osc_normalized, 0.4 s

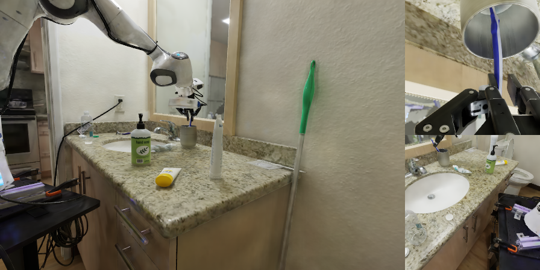R 677 -361 145, 60 15 -79, -20 98 3, 20. Camera -282 -843 221, 91 39 -15, 40 -92 4

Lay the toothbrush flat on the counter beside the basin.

[0.003, 0.000, -0.004, 0.006, -0.006, 0.005, 1.00]
